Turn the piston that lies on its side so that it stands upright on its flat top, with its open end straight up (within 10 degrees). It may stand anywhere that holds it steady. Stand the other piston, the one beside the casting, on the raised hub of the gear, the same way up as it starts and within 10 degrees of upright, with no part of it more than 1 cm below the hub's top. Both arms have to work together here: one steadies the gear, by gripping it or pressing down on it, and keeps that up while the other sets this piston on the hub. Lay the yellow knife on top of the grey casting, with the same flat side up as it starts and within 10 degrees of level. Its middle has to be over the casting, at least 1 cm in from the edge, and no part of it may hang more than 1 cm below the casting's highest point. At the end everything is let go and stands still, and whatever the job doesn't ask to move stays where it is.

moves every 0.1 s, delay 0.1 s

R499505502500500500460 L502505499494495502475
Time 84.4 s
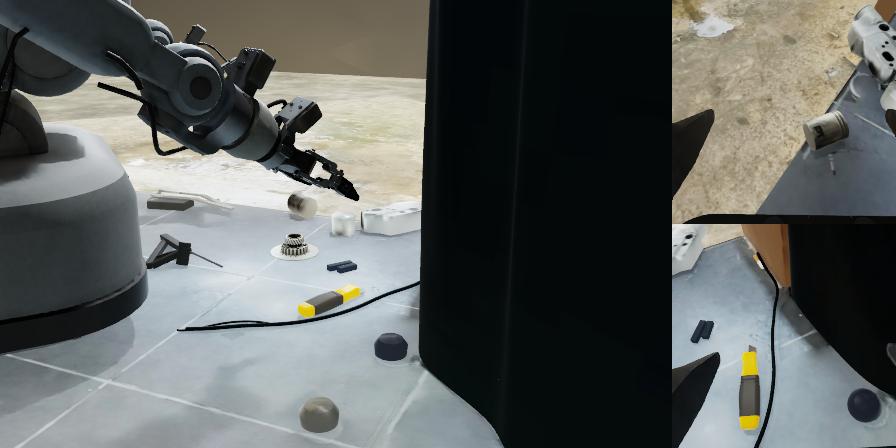C519 R498573490558564551566500425102e392477409 L457574652578560515521497402101e321512595

R497511505500500500460 L504510499487490503475
R496514506499499501461 L508509499485488503481
R496514506499499501480 L507510501486488504495
R498513506499500500492 L507510501486488503500e517511499
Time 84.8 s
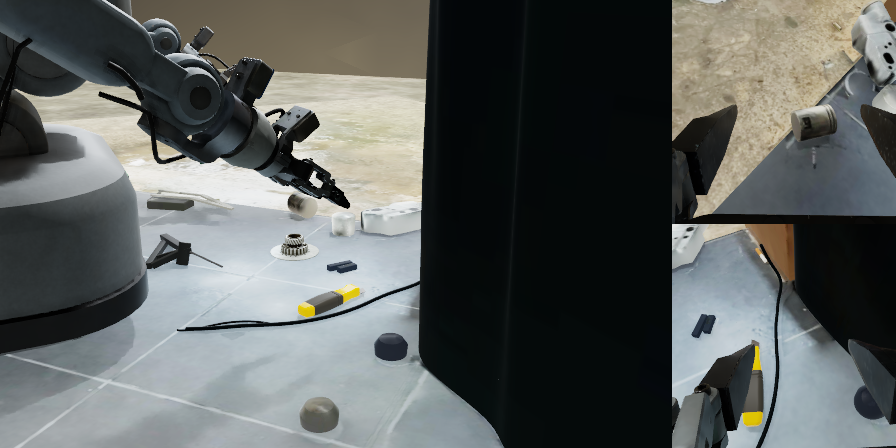C519 R497577492558564550566499425059e393479410 L458578650573567514534482408077e326515593

R497513506 L507510501485487503500e505499522
R497513507500499501500 L505513499486488505500
R497514506 L505514498487490505500
R497514506 L505514497486490505500e505492534
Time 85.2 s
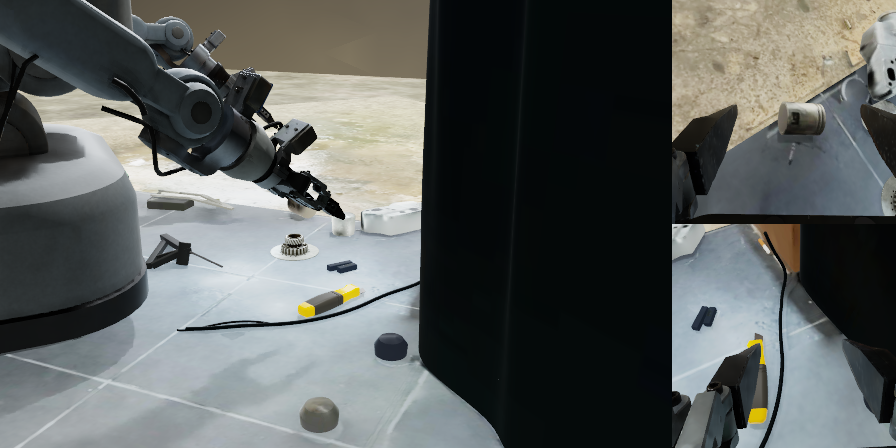C519 R496582494557565550567499425054e393482411 L461582650567573512551465422077e330516599

R496514506 L505514499486489505500e508494530
R497514506499500501500 L505513499486489505500
R497514506 L505514498485489504500
R497513507 L506512500486489504500e516505510
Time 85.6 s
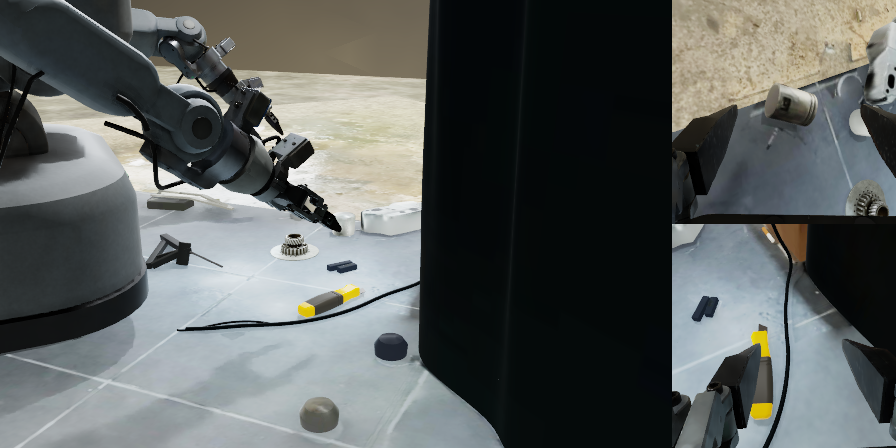C519 R495587496556566550567499426054e394486413 L463587649561579506565454440077e333515608

R496514506500499501500 L505513500486488504500e517505510
R497513506 L506513500486488504500
R498513506 L505514500485488505500
R497514507499500501500 L507512500485488504500e518504510
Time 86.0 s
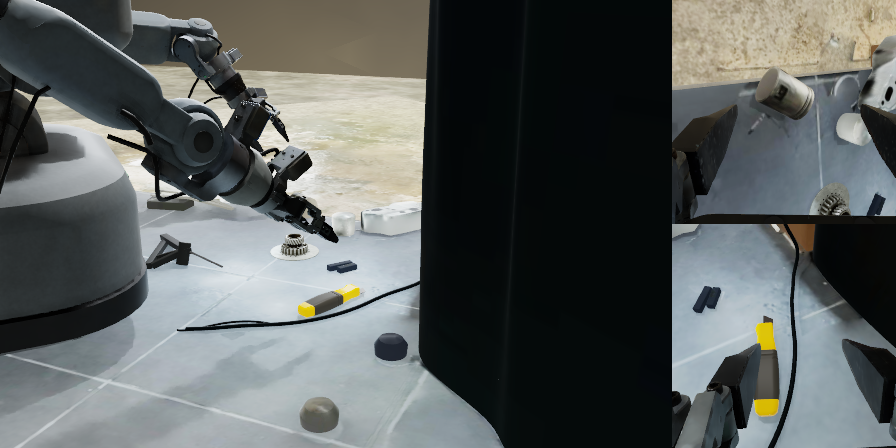C519 R493593498555567550568499427054e395490415 L465592648556583498577448463077e340518611

R497514506 L507511502486488504500e514498517
R497513507 L503514502486489505500
R496514506500499500500 L505514499485488505500
R496514506 L506513501485487504500e515499513
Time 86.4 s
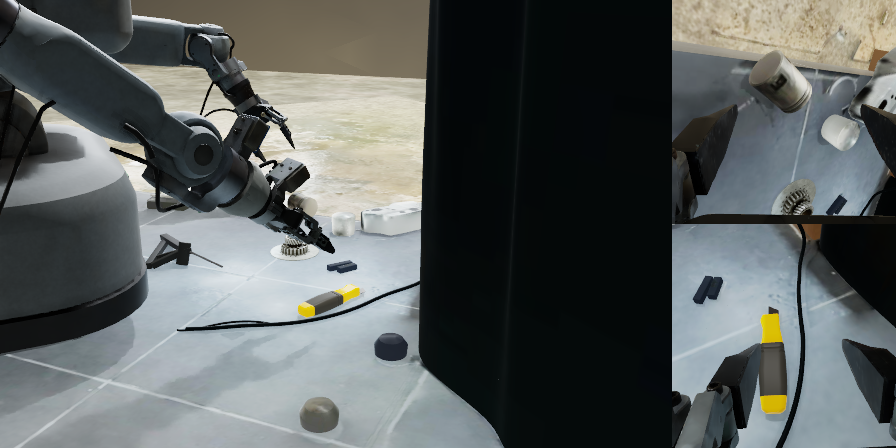C519 R492598501554568550568499427054e395493417 L467596647552585489584447488077e347520614

R497514506499499501500 L507512501486488504500e512495519
R497513507 L502515502486489506500
R498513507 L504514499485488505500
R497514506 L505513500485487504500
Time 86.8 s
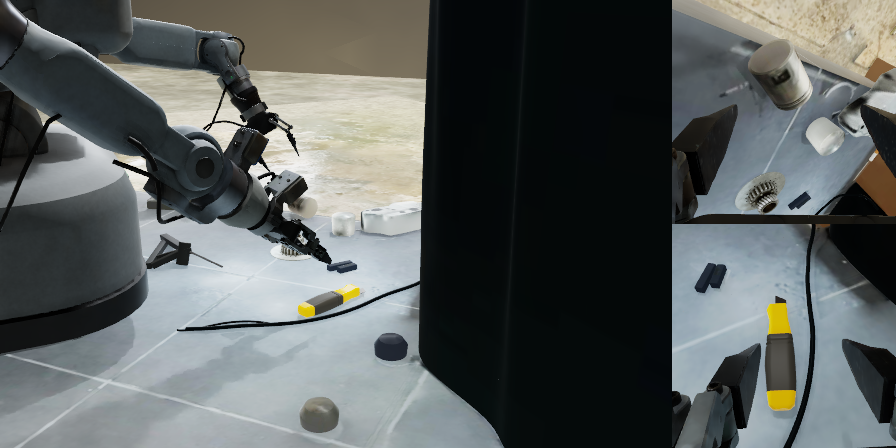C519 R491603503553569550569499428054e396497420 L470601646550584479587452514077e354520618

R496514506499499501500 L505513500485488504500e516500508
R497513505 L505512500486489504500e515498510
R498510505 L502512502489491505500
R498509504 L502510500491492504500
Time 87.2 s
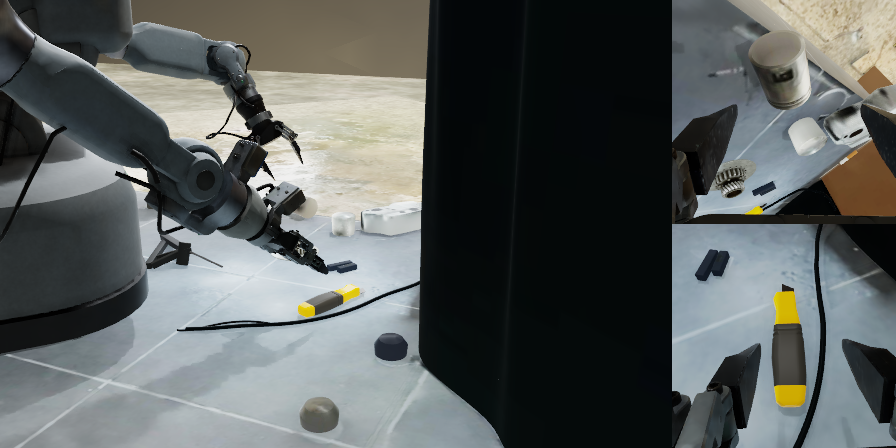C519 R489608505552570549570499428054e397500422 L472605646550582470585462537077e360520619

R499505503 L502505499495495501500
R500504502 L502504500495496501500
R499505503 L502505500494495502500
R498506504 L503506500493494502500
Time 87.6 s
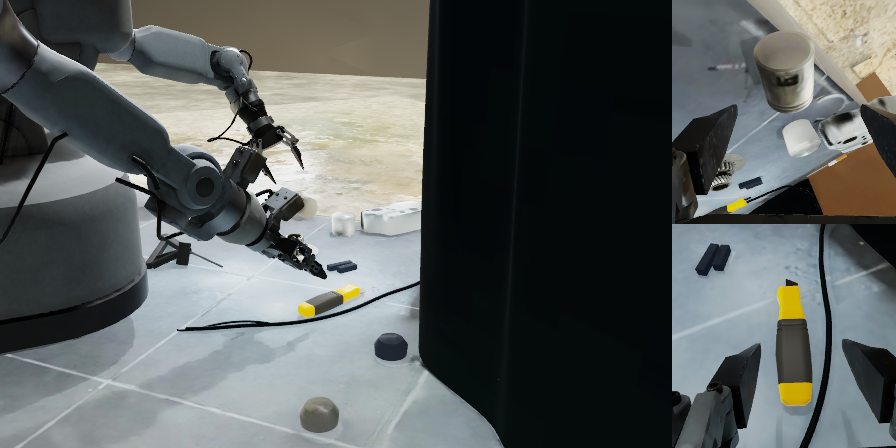C519 R489611506552570549570499428054e397501423 L473607646550580467583468547077e364521619

R498506504499500501500 L503506499493494502500
R500504503 L502505500495496502500
R501502502 L502502500497498501500
hold
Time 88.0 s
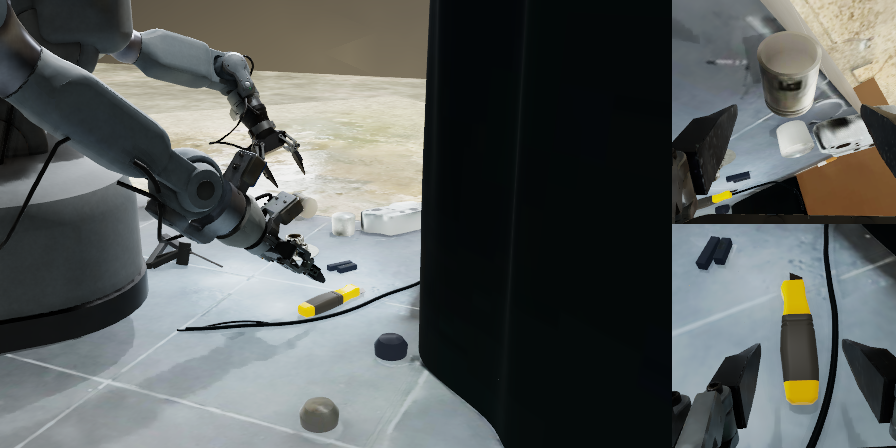C519 R488613507551570549570499428054e397502424 L473609646550579464580474554077e367521619

hold
hold
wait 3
R506512506 L504513497500501500500
R511521511501500499500 L507523494500503499500
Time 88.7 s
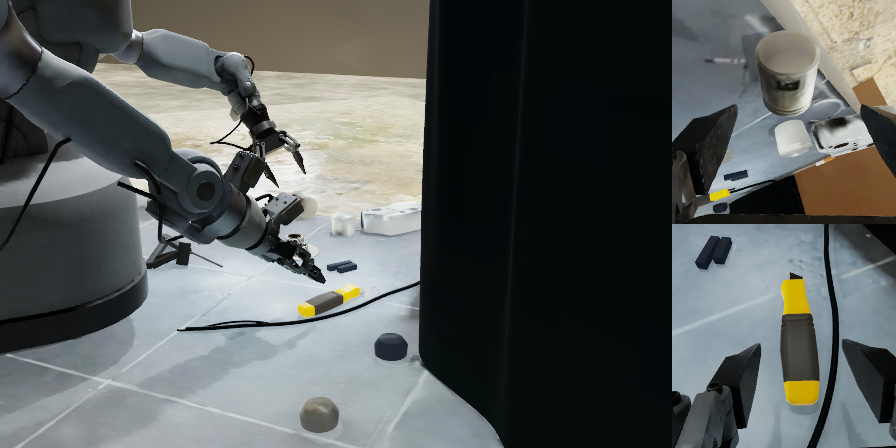C519 R488614507552570549570499428054e397503425 L474610646550578463580474554077e368522619

R510519510 L505522492
R508518506 L503518494
R508516506 L505515495
R507514506 L506514494500502501500
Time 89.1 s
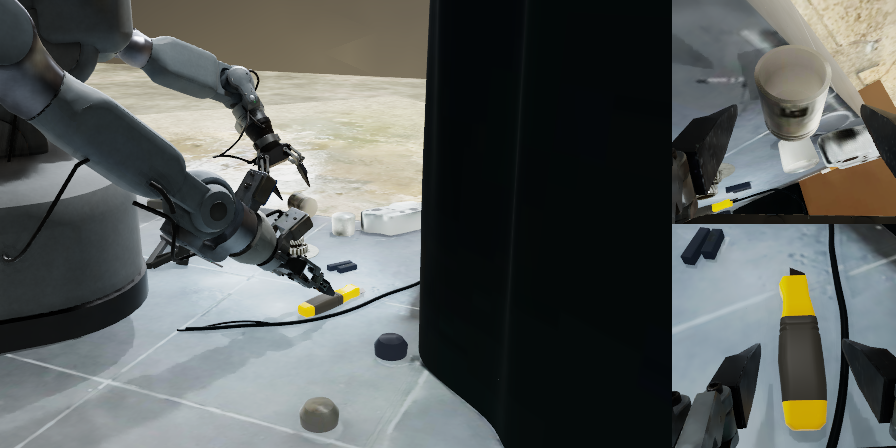C519 R492621511552570549570499428054e401509430 L477617644550578462581474553077e374522619

R505511505 L504512495
R504509504 L504508497
R503507504 L502508497e502497505
R503506503 L503507497e502497506
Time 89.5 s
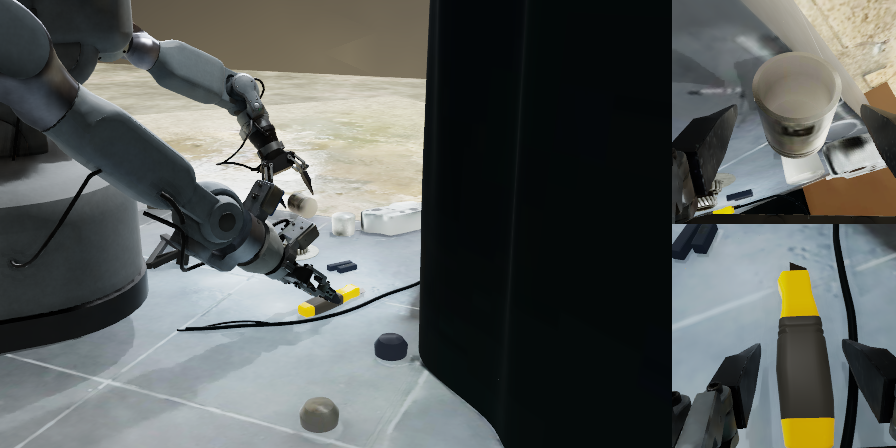C519 R494625513552570549570499428054e403512434 L479621642549578461582474552077e378522620

R502506503 L501507499
R503506503 L501506499
R503506503 L502506497
R502504502 L502504497
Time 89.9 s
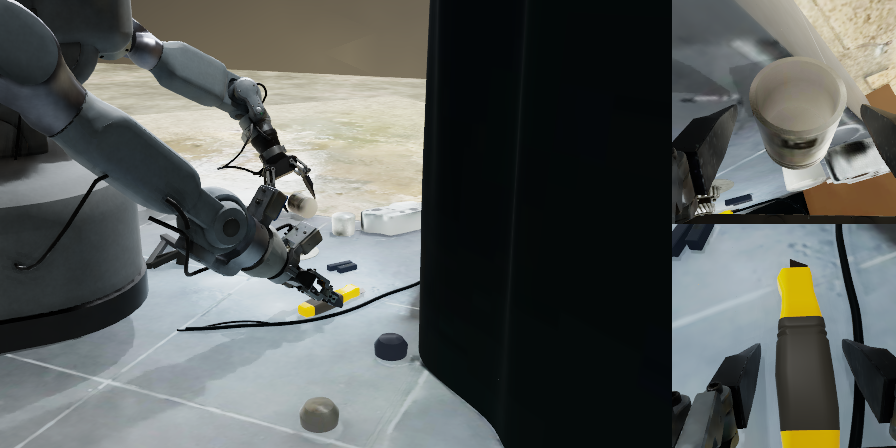C519 R495627514552570549570499428054e404514436 L480624642549578461582475552077e379521621

R500502500500500500466 L501502498500500500460
R499500500500500500466 L500501500500500499460
R499500500500500501475 L500501500500500500468
R500500500500500501487 L499501500500500500487
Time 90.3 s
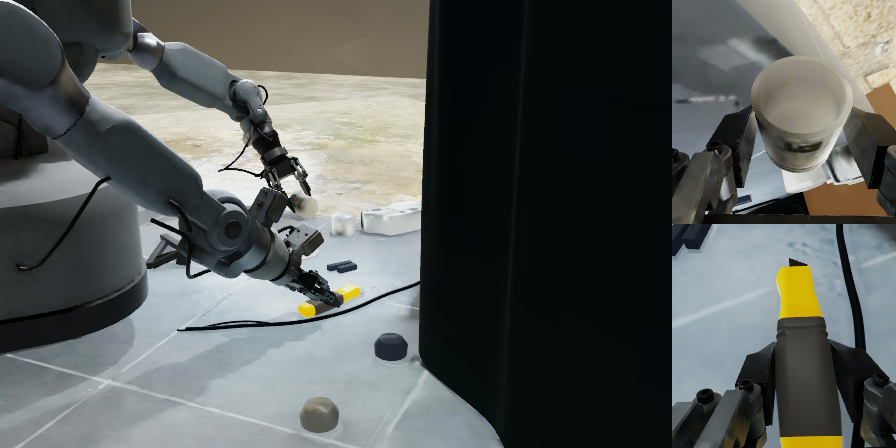C519 R496628515552570549570499428033e404515436 L480624641549578461582474552050e380521621

R500500500500499500487 L499501500500500500486
R500500499500500500487 L499501500500501500486
hold
hold
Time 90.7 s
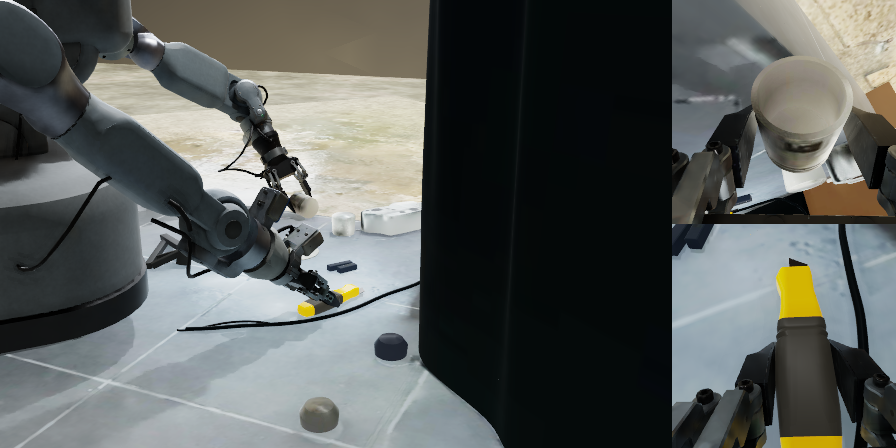C519 R496628515552570550570499428033e404515436 L480624641549578461582474551050e380521621

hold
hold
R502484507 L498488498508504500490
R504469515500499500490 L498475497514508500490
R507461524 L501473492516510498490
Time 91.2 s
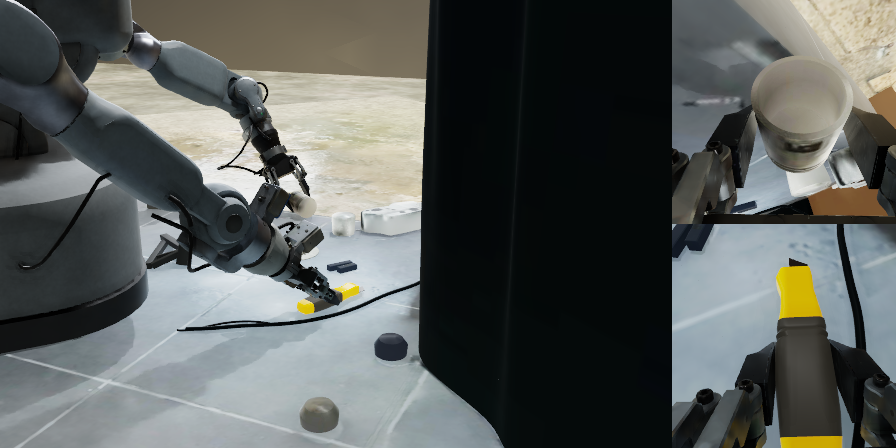C519 R496625516551571549570499428033e404514436 L479623641546581465584472547050e376521620

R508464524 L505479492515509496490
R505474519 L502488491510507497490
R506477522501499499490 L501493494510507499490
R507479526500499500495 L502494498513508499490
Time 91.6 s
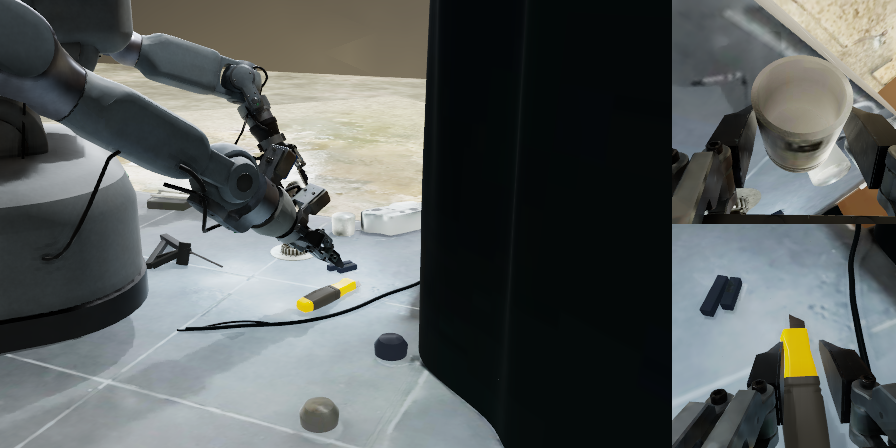C519 R498613524551570550570499429023e404513434 L478617639545586476588464531050e367522618

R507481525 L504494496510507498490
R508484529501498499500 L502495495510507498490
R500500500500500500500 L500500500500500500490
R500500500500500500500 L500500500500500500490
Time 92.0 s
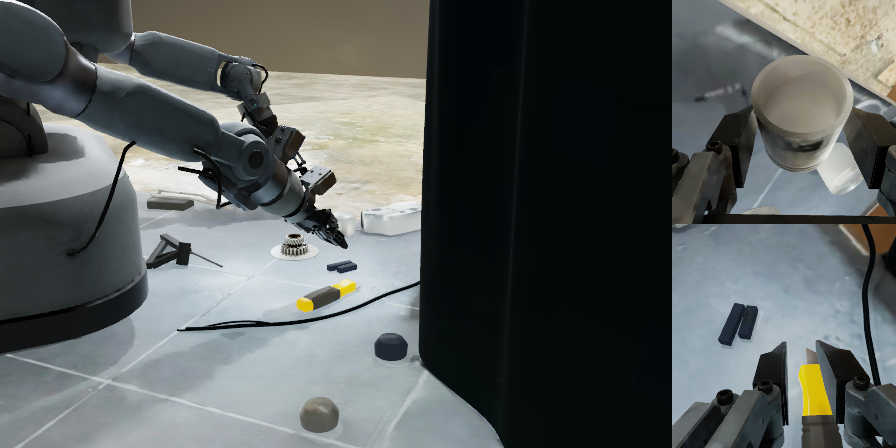C519 R501607532551570550571499430020e405515436 L478617638543589484590460519050e363521618

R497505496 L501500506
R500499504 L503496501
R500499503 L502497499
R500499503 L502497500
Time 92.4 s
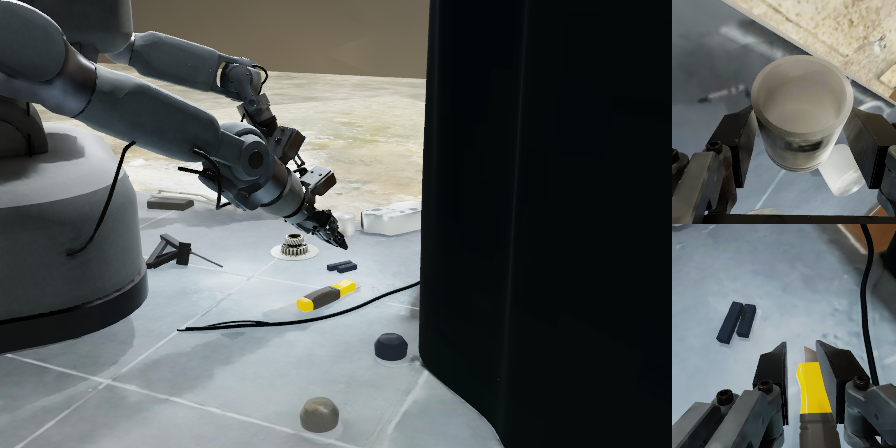C519 R500608530550571549571498430020e405515436 L478617638543589485590460518050e363521618

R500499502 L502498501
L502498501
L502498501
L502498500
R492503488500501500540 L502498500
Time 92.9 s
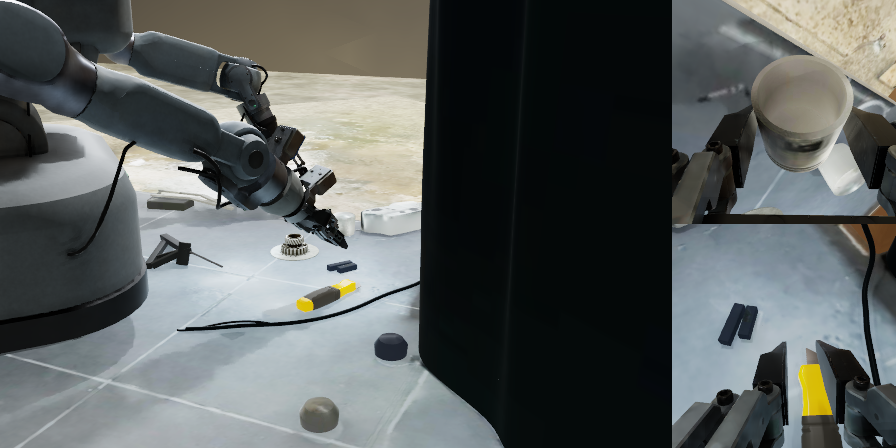C519 R500608531550571550571498430020e405514436 L478617638543589485590460518050e363521618

R485506475500501500540 L501499500
R481510468500502501533
R488507477500501500514
R490506482500501500505
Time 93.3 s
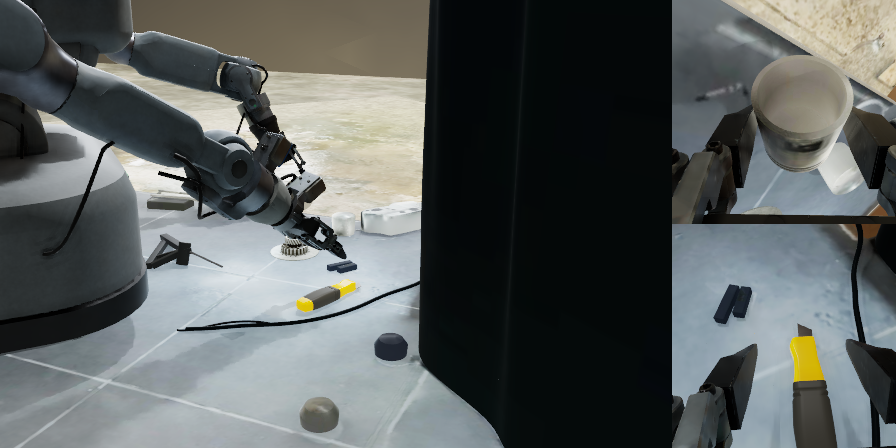C519 R496609524552570550570499429060e401511432 L478617638543589485590459518050e363521618

R491505482
R490506481
R492505484
R494504487
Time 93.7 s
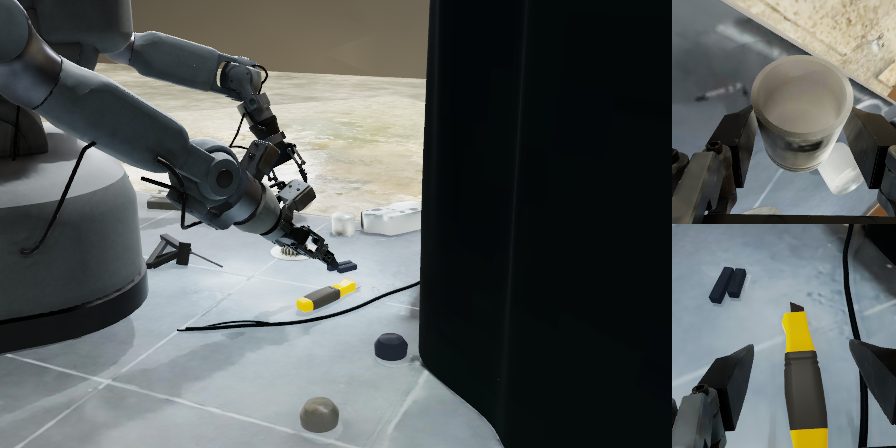C519 R492611518552569549569499428063e399508430 L478617638543589485590459518050e363521618

R495503490499501501500
R495503491
R496502492
R496502491
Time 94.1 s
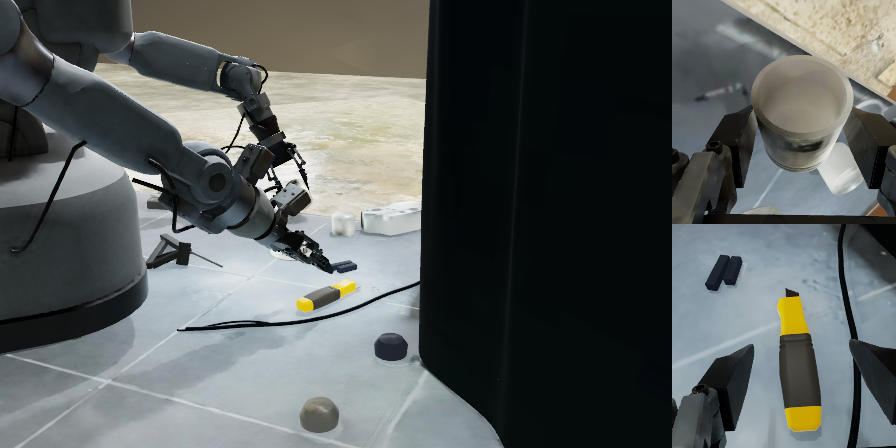C519 R490612515552570549569499428063e397507429 L478617638543589485590459518050e363521618

R496502491500501500500
R497502493
R498502495
R500501497
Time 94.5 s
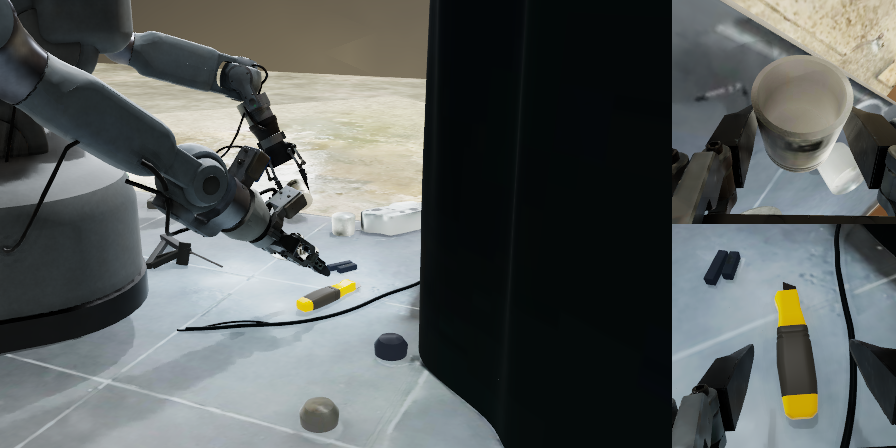C519 R489612513553570549569499427063e397506428 L478617638543589485590459518050e363521618

R500501497
R500501497
R500501497
R500501498
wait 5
R502514505500498500500
R504525509500496500500
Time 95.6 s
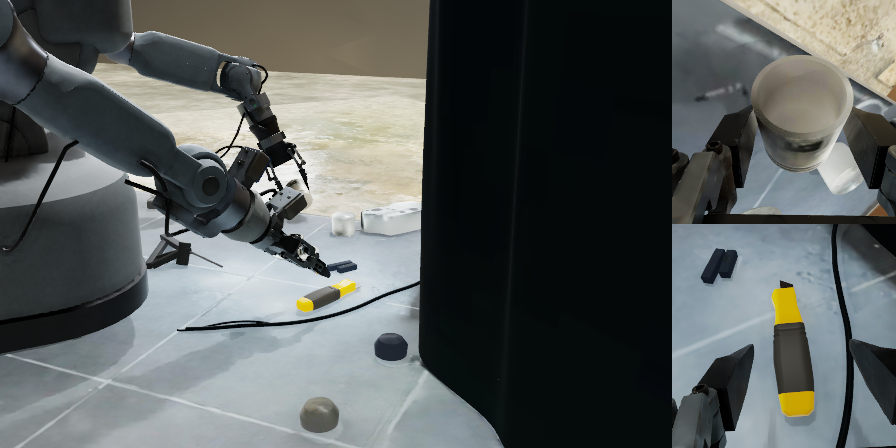C519 R490613513552570548569499427063e397506428 L478617638543589485590459518050e363521618

R504523509500496500500
R505518509
R506516509
R505514509
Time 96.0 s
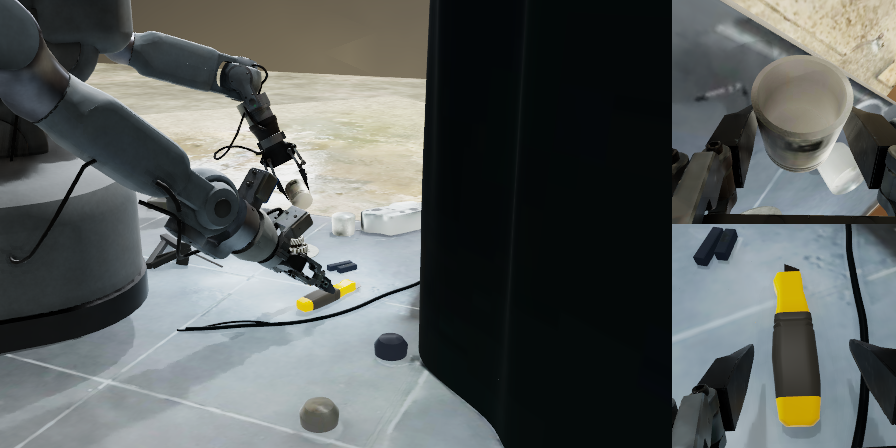C519 R491621515550570550571499430063e401510432 L478617638543589485590459518050e363521618

R505511507
R504509506500499500500
R503507506
R503506506
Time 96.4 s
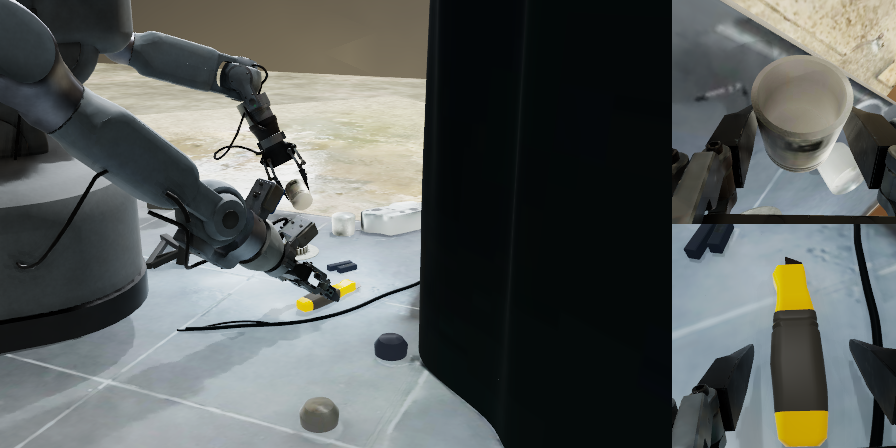C519 R493626517550570551572499430063e404514435 L478617638543589485590459518050e363521618

R502505507
R503505506
R503505506
R502503505
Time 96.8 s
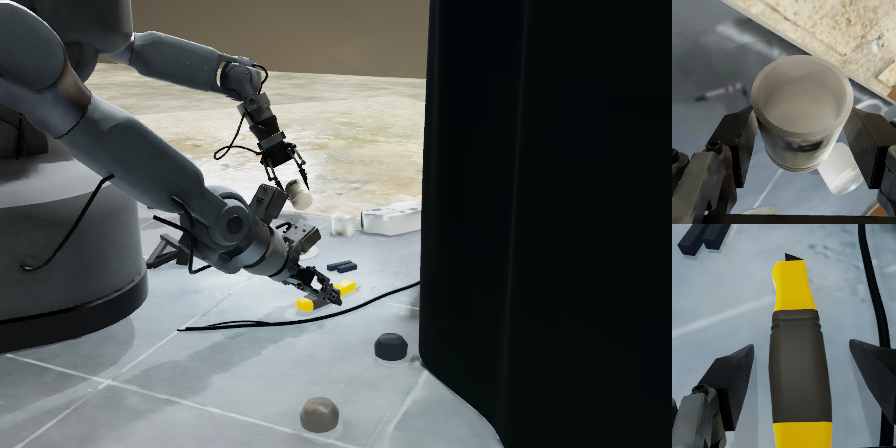C519 R494628518550570551572499431063e405515437 L478617638543589485590459518050e363521618

R500501504500500500460
R500500503500500500460
R500500503500500500467
R500500502500500500486
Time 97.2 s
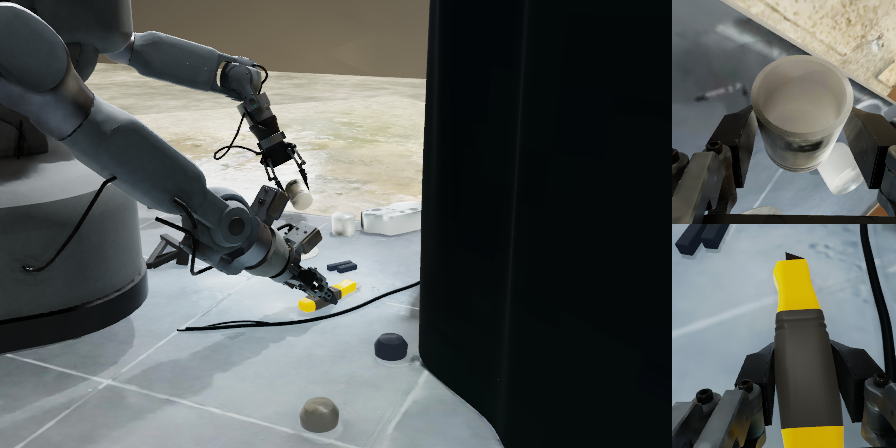C519 R495628519550570551572499431034e405516438 L478617638543589485590459518050e363521618

R500500502500500500487
R499500502500500500487
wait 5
R502487507 L500499499505503500490
R504473513500499500490 L500499498509505500490
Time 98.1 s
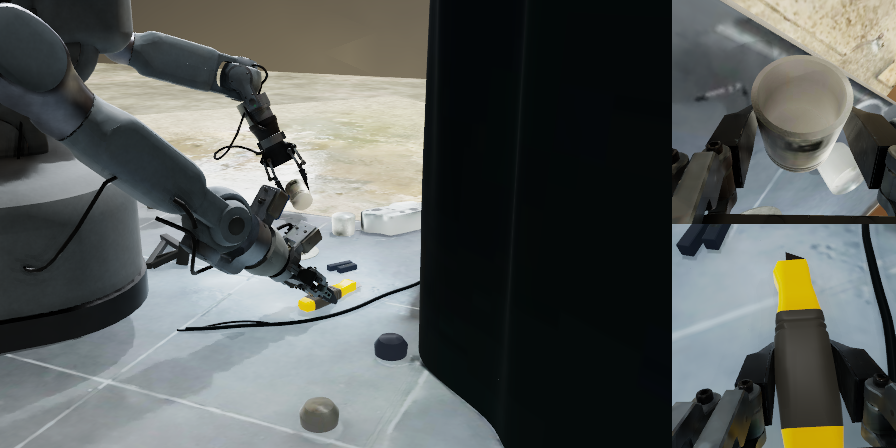C519 R494628520550571550572499430034e405516438 L478617639543589486590459517050e363521618

R507463517 L499499493510507499490
R507474509 L499500494506504499490
R507477513 L498500495506504500490
R508476517 L499500496510506500490
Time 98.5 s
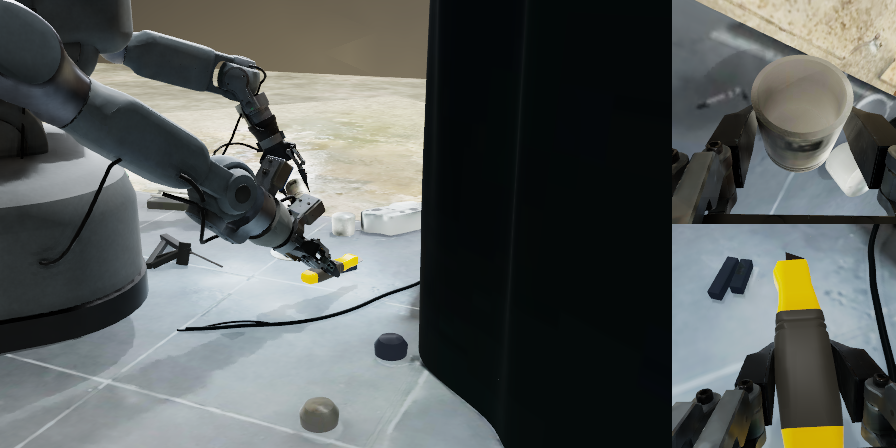C519 R495618525549571551573499431034e404514436 L478616638543590494590457506050e360521618

R511469524501499498490 L499499493511507500490
R508478517 L498500493506504500490
R508484521 L499500495506504499490
R510486527500499500490 L499500497509506499490
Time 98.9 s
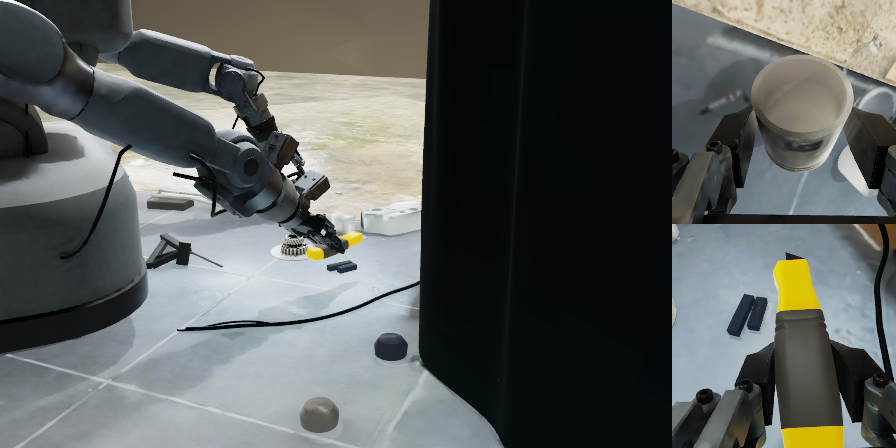C519 R498610532549570551573498432034e405515437 L478616637544590502590456494050e358521618

R513480536 L498500493510507500490
R511486522 L498500494506504500490
R509492523501498499490 L499500494507504500490
R511496528 L498500497510505500490
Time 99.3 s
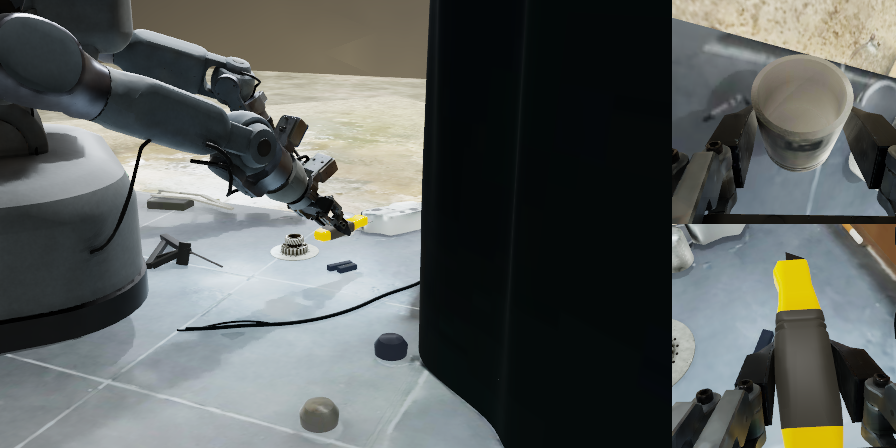C519 R501606542548570552574498433034e408519442 L477616636545589509589457483050e356520618

R514494537501497499490 L499500492510507500490
R510496524 L498500494506504500490
R510498522 L499500495506504500490
R510500528500499500490 L499499496509506499490
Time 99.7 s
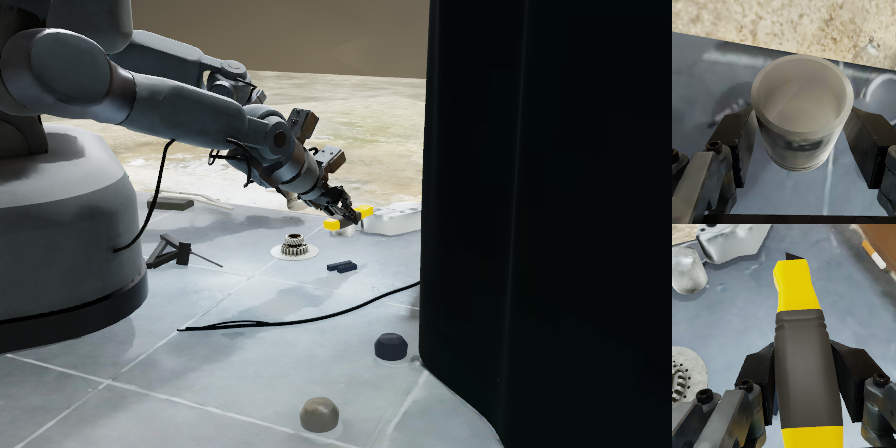C519 R504605553547570554576498435034e413523449 L477616634546587517587460472050e355520618

R512497538 L499500493511507499490
R510498523 L497501494506504500490
R509499522500499500490e520504511 L498501494506504500490
R512501527500498500490e525505515 L499499497509505500490e497502495
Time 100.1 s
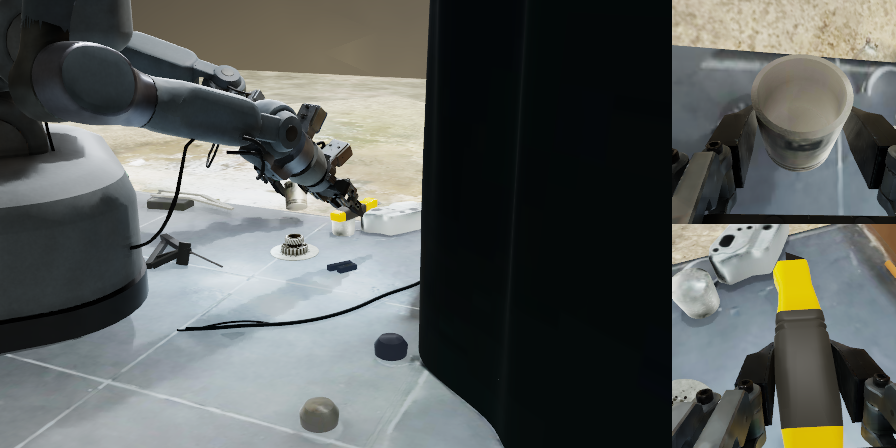C519 R507604565546570555577499436034e417526457 L477615633548584524584463461050e354520618

R514498536500497499490 L498500492510507500490
R510498523 L498501492506504500490
R508499523 L499501493506504500490
R511501527500499500490e524502517 L500500496509505499490
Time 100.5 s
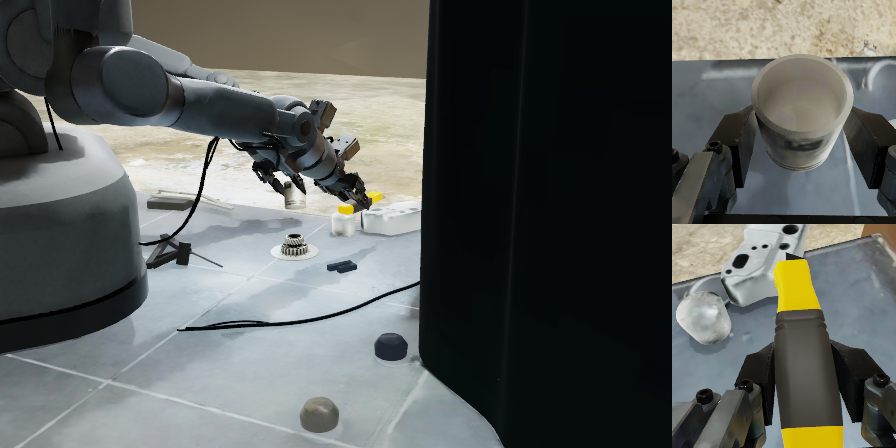C519 R511604576545570555579499438034e425528464 L476615632550581531581469450050e353520617

R512498537e530501522 L499501493510506500490
R511497522 L497502494506504500490
R510499522500498499490 L497502495506504500490
R511501528 L498500496510505500490
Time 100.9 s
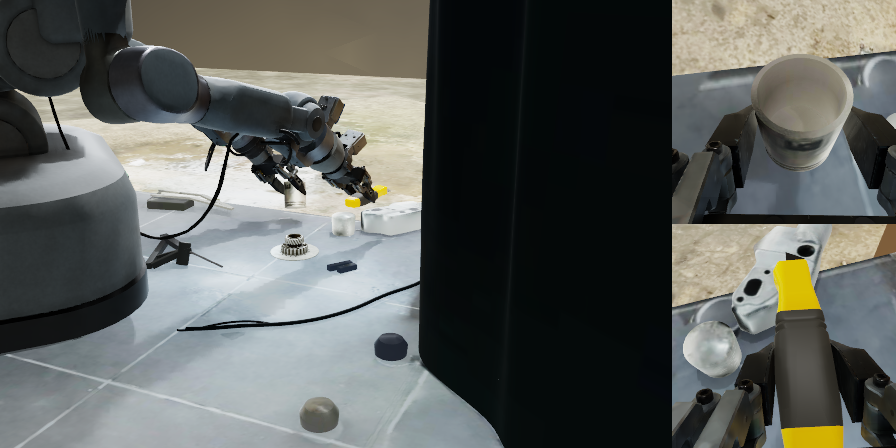C519 R514604587544570556580499440034e433529471 L477614631553576536577474442050e353520617

R513498534500498500490 L497502495510506500490
R509498523e524496514 L498503494506504500490
R509500516e524495508 L498502496505503500490
R509501515499499499490 L498501497506503500490
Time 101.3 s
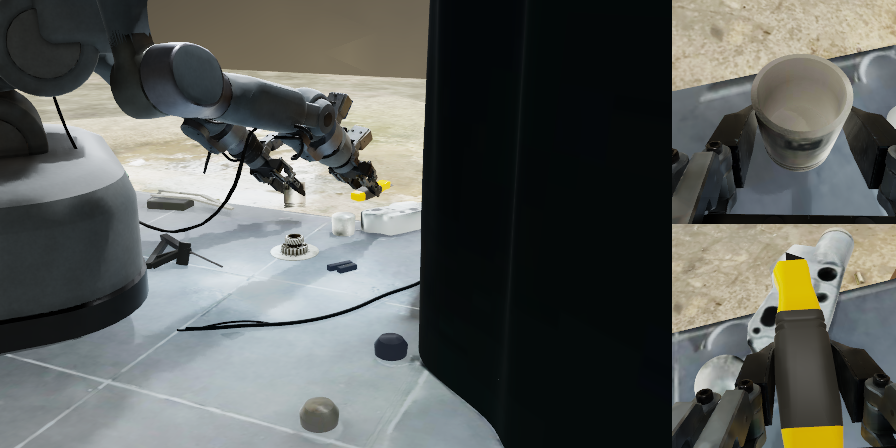C519 R517604598542570557581499441034e440529479 L476614630557571541573481434050e353520617

R507499517 L498502496505503501490
R506498515501499499490 L498502496504502501490
R505499510e517495504 L499501498503502500490
R505500507e519494502 L500501498502501500490
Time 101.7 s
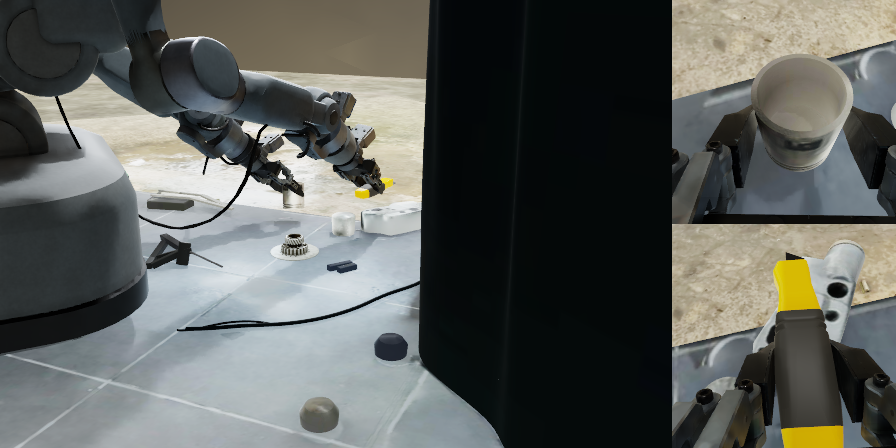C519 R519604604542570558582499442034e445527484 L476614629558569544570486430050e353520617

R506499506 L500501499502501500490
R505500506 L500500499503501500490
R505499506
R504499507e513495503 L500501498502501500490
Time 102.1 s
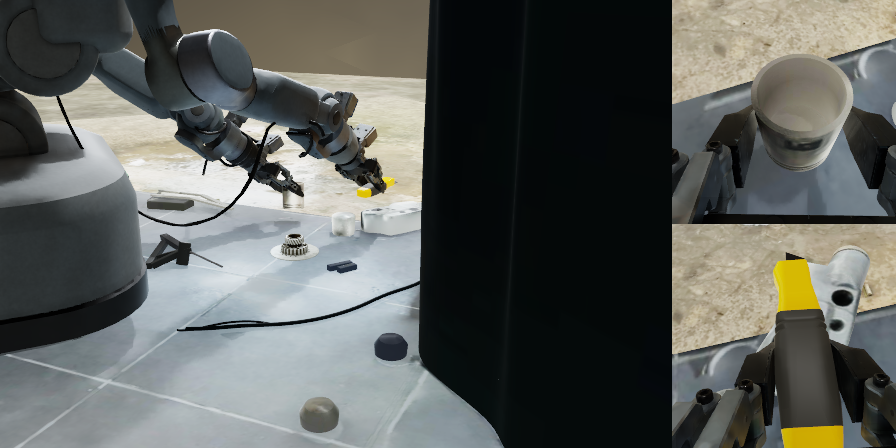C519 R520605606542570558582498443034e449526485 L476614629559567545569488428050e353520617

R504498505500499500490e515494500
R504499501
R504500498
R502500498
